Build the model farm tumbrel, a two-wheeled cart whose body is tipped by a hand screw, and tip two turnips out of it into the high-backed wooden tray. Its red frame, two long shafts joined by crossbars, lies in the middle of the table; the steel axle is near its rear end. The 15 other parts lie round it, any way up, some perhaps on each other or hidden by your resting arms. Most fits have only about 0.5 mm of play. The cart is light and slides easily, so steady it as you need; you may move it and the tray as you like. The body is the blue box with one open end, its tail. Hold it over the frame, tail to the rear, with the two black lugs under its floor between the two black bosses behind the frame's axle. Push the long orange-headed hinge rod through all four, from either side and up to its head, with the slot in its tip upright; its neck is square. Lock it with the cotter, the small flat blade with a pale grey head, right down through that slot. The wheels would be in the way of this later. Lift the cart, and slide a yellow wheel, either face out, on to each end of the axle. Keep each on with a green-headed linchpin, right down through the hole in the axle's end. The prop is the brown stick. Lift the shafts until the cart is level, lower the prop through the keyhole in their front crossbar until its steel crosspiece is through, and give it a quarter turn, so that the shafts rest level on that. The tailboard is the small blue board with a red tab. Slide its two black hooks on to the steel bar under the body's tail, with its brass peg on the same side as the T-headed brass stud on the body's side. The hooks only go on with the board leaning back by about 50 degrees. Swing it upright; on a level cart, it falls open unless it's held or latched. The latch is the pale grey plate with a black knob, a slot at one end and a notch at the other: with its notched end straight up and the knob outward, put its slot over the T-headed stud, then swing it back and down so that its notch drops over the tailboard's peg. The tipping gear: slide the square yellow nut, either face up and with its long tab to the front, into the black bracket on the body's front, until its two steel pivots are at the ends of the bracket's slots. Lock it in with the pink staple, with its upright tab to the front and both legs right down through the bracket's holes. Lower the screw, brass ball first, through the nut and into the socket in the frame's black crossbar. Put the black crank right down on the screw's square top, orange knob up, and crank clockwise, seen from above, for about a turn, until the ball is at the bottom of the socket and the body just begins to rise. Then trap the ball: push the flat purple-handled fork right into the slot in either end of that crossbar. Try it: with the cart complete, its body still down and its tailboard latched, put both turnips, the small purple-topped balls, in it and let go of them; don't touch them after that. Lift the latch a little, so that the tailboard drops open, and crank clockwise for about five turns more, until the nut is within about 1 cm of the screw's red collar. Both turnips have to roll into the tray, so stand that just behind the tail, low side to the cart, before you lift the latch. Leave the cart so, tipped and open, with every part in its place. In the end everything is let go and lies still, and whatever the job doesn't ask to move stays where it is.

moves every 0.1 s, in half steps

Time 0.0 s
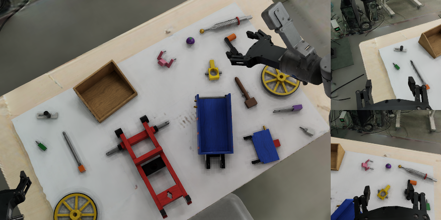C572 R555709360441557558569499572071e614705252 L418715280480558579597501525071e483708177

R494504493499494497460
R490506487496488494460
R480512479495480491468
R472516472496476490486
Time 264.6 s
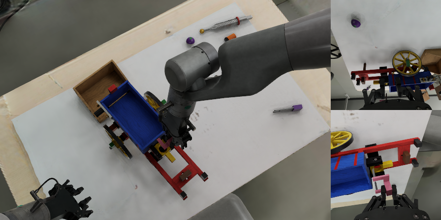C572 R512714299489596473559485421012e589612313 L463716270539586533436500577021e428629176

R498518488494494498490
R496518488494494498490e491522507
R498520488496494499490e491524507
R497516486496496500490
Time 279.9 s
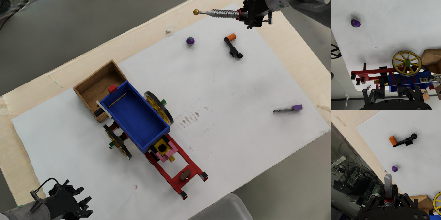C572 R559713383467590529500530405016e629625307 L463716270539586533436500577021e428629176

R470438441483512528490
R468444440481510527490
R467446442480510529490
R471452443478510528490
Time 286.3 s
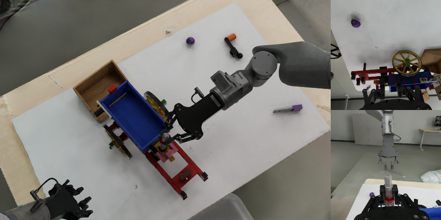C572 R508698297419502441441492580016e619648311 L463716270539586533436500577021e428629176

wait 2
R500502500
R500504500
R500508500
R499512502
R500514500
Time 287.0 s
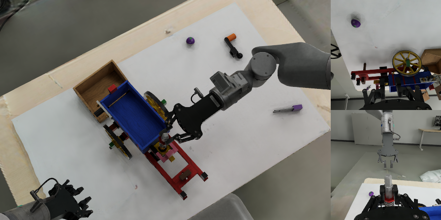C572 R508699298419502441441491581016e619649311 L463716270539586533436500577021e428629176

R500510500
R500508500
R500506500
R501510498
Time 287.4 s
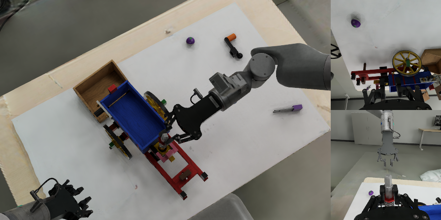C572 R507701298419502441441491581016e618650311 L463716270539586533436500577021e428629176

R501512498
R500514500
R500510500
R500510500
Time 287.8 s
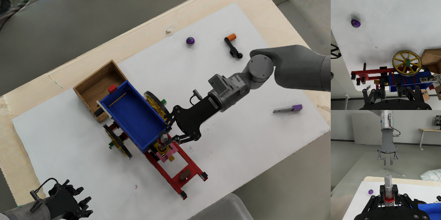C572 R507703298419502441441491581016e617651312 L463716270539586533436500577021e428629176

R500512500
R500514500
R503510499
R503510499
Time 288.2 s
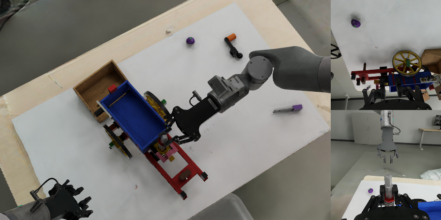C572 R507705298419502441441491581016e616652312 L463716270539586533436500577021e428629176

R500512500
R500514500
R501510498
R501510498
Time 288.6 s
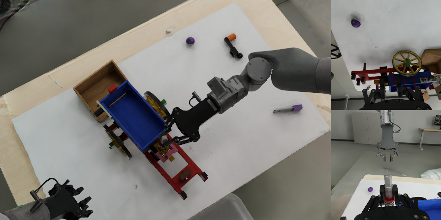C572 R507707298419502441441491581016e615654312 L463716270539586533436500577021e428629176

R500512500
R500514500
R500510500
R501508498
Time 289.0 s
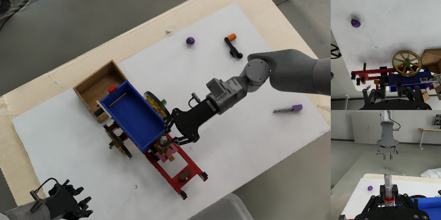C572 R507709298419502441441491581016e614655312 L463716270539586533436500577021e428629176

R500510500
R500514500
R503510499e502514494
R503510499e502514494
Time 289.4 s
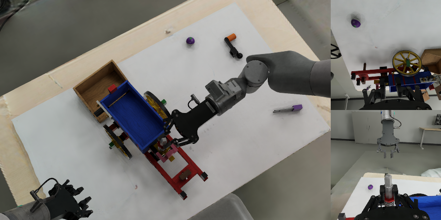C572 R507711298419502441441491580016e613657311 L463716270539586533436500577021e428629176

R501510503
R499512502
R498508499
R500508500
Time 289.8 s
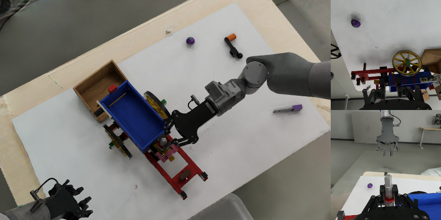C572 R507713298419502441441492580016e612658311 L463716270539586533436500577021e428629176

R502508501
R500508500
R500508500
R500512500
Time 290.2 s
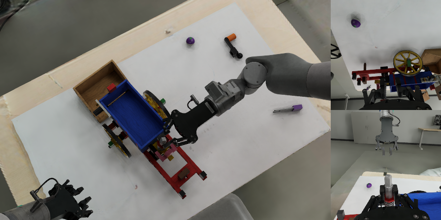C572 R506713299419501441442491581016e612659311 L463716270539586533436500577021e428629176

R500500500
R500500500500500500490
hold
hold
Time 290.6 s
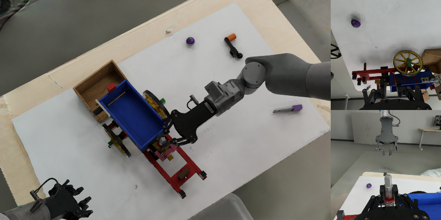C572 R506713299419501441442491581016e611659311 L463716270539586533436500577021e428629176

hold
hold
R500502500500500500514
R500502500500500500507
R500502500500500500505
